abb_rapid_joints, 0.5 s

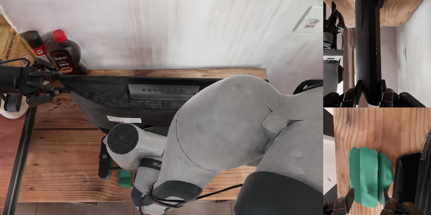R joints 22 21 23 -147 -32 164 -15, 271 56 119, 1 -1 -100, 100 -1 1, 52. L joints 6 15 22 -129 -64 80 -30, 450 234 379, 1 -98 -21, 100 1 3, 37. Camera 120 -20 975, 40 0 -92, -1 -100 0
T_ROB_R: MoveAbsJ [21.8,20.9,23.5,-146.9,-32.2,163.7,-14.7], vmax, fine, tool0;
T_ROB_R: g_MoveTo 52.4;
T_ROB_L: MoveAbsJ [5.7,14.9,22.5,-128.8,-64.4,79.7,-29.8], vmax, fine, tool0;
T_ROB_L: g_MoveTo 36.8;

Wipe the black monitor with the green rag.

T_ROB_R: MoveAbsJ [30.3,29.1,14.1,-143.0,-40.0,168.6,-7.6], vmax, fine, tool0;
T_ROB_R: g_MoveTo 52.2;
T_ROB_L: g_MoveTo 0.5;
